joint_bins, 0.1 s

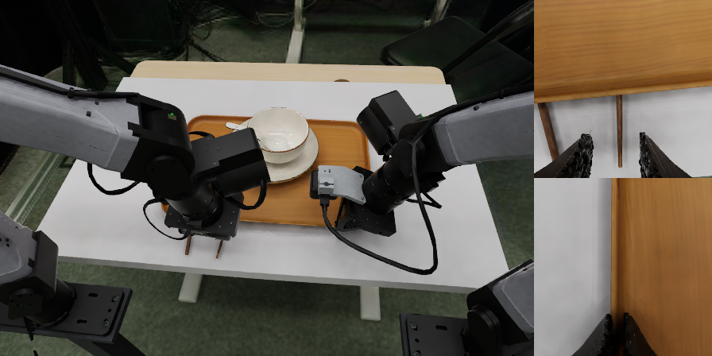R joints 33 81 33 -28 -22 -56, 176 -123 19, 1 45 -89, 100 1 1, 9. L joints -67 87 50 -45 -14 -62, 139 79 45, 26 -1 -97, -8 -100 -1, 32. Camera -167 -67 560, 62 12 -78, 11 -99 -6

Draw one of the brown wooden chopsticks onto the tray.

128 129 134 120 128 128 0 130 130 127 131 129 130 87
